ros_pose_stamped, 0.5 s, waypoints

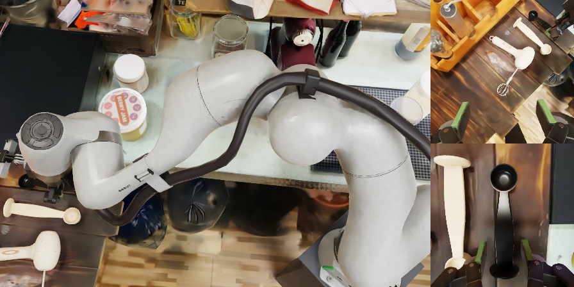R 599 147 162, 18 20 -96, 69 -72 -2, 51. L 354 354 406, 50 0 -87, -1 -100 0, 91. Camera 145 32 1100, 28 -24 -93, -65 -76 0
right_pose: {position: {x: 0.5987, y: 0.1472, z: 0.1619}, orientation: {x: -0.919, y: -0.370, z: -0.121, w: 0.059}}
right_gripper: {position: 0.0510}
left_pose: {position: {x: 0.3537, y: 0.3543, z: 0.4057}, orientation: {x: 0.966, y: -0.005, z: 0.259, w: 0.001}}
left_gripper: {position: 0.0908}

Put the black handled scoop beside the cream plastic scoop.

right_pose: {position: {x: 0.5775, y: 0.1165, z: 0.2472}, orientation: {x: -0.920, y: -0.369, z: -0.117, w: 0.059}}
right_gripper: {position: 0.0905}
